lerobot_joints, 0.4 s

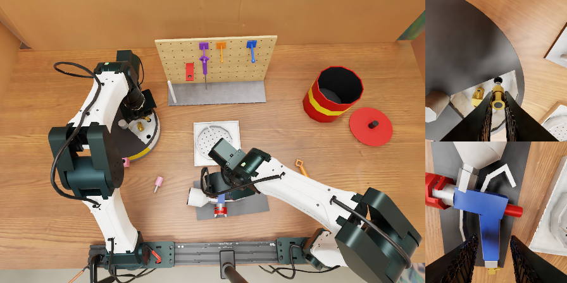R joints 47 94 55 -45 -3 -58, 195 -32 52, 3 10 -99, 97 24 5, 43. L joints 0 125 101 -64 1 -22, 429 251 67, 3 -1 -100, 38 -92 2, 16. Camera 68 26 801, 34 0 -94, -3 -100 -1
{"right_j1.pos": 46.9, "right_j2.pos": 94.3, "right_j3.pos": 55.2, "right_j4.pos": -45.4, "right_j5.pos": -2.9, "right_j6.pos": -57.7, "right_grip.pos": 45, "left_j1.pos": 0.5, "left_j2.pos": 125.5, "left_j3.pos": 101.5, "left_j4.pos": -64.2, "left_j5.pos": 0.5, "left_j6.pos": -22.0, "left_grip.pos": 16}

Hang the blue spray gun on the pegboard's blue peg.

{"right_j1.pos": 47.5, "right_j2.pos": 98.3, "right_j3.pos": 51.4, "right_j4.pos": -40.5, "right_j5.pos": -2.4, "right_j6.pos": -55.5, "right_grip.pos": 46, "left_j1.pos": 0.5, "left_j2.pos": 126.5, "left_j3.pos": 100.9, "left_j4.pos": -63.5, "left_j5.pos": 0.6, "left_j6.pos": -22.1, "left_grip.pos": 0}
